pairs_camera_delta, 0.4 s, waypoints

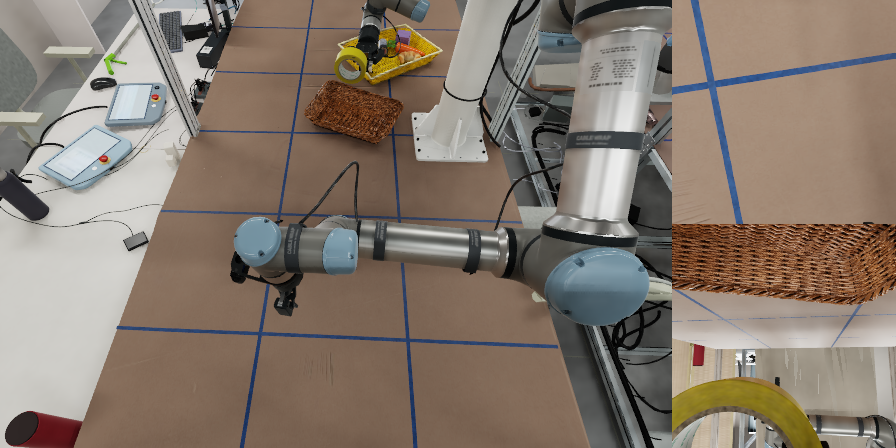R 99 -559 1301, -15 90 -40, 99 12 -9, 22. L -89 149 861, 12 40 91, 20 -91 37, 88. Camera 988, -1 -57 -82

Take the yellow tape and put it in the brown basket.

R: position x=-1 y=+0 z=-1 rotation rx=+0.1 ry=+0.0 rz=+0.0 grip=-22 | L: position x=+20 y=-139 z=+114 rotation rx=+19.7 ry=+14.7 rz=+1.3
